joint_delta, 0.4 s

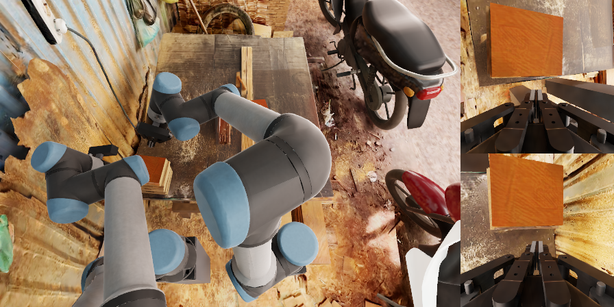R joints -153 -76 109 -127 -66 216, 383 268 164, -12 40 -91, 16 91 38, 1. L joints -159 -117 141 -111 -113 29, 224 313 165, 10 -38 -92, -16 -92 37, 1. Camera -100 9 947, 47 -3 -88, -5 -100 1

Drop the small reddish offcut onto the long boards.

R403477497574470355570 L499500500500500500499
